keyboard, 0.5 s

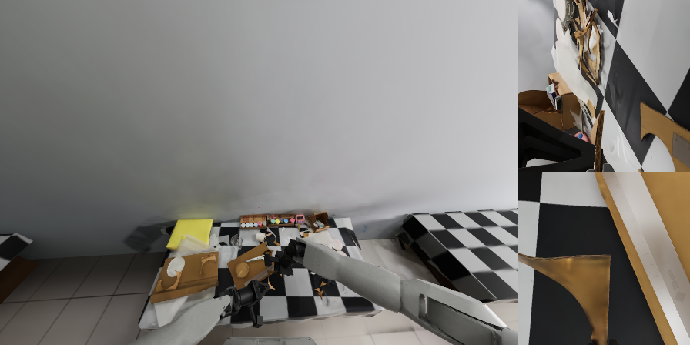R 92 849 242, -38 91 -14, -8 12 99, 6. L 40 828 171, 85 41 33, -39 91 -14, 4. Base. Camera 973, 0 64 77, 100 0 0

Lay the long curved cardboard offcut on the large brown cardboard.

R> a1 r1 s1 e1 z21 L> a1 f3 w1 x4
